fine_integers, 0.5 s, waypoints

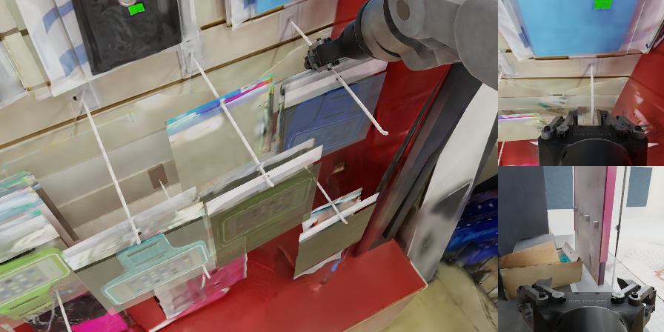R 420 -340 693, 93 26 -27, 27 -96 -1, 102. L 643 734 575, 53 32 -79, 51 -86 0, 31. Camera 123 793 1071, 55 5 -83, 7 -100 -1
41965,-33997,69295,-23500,-3154,-17867,10180,64304,73415,57467,-27144,-7462,-9329,3060

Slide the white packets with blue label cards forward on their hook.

41965,-33997,69295,-23500,-3154,-17867,10180,57693,68885,57111,-27363,-7369,-9232,2966
